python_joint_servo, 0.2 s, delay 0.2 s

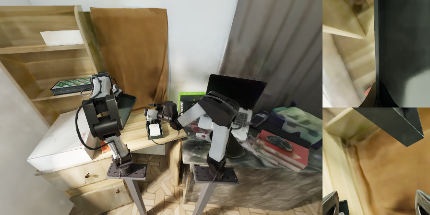R joints 49 96 41 48 -6 -62, 299 141 186, 56 82 -13, 46 -18 87, 79. L joints 25 77 79 -68 0 35, 274 356 229, 38 17 -91, -12 -97 -23, 2. Camera -323 7 652, 82 7 -57, 6 -100 -3
right.servo_j([0.854, 1.680, 0.713, 0.830, -0.111, -1.083])
right.gripper.move(0.079)
left.servo_j([0.432, 1.341, 1.376, -1.179, 0.006, 0.604])
left.gripper.move(0.002)

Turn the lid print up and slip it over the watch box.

right.servo_j([0.788, 1.820, 0.742, 1.073, -0.402, -1.349])
left.servo_j([0.432, 1.341, 1.378, -1.181, 0.008, 0.606])
left.gripper.move(0.000)
